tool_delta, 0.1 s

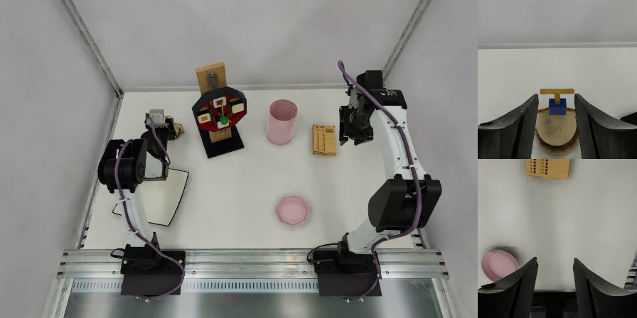R 319 755 489, 2 94 35, 100 -1 -3, 37. L -306 866 666, 1 -1 100, 100 0 -1, 40. Camera 970, -3 87 49, 100 3 0

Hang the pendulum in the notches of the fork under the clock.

R500500500500500500501 L486502499500496500501
